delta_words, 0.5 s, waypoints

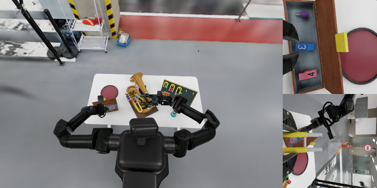R -23 1129 548, -95 24 18, 19 0 98, 46. L -364 1368 549, -4 93 38, 99 0 11, 24. Camera 1415, -1 88 47, 100 1 0

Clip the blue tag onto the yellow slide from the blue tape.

R right 0 tipaway 0 close 14 L left 2 down 16 away 6 tipaway 0 close 1
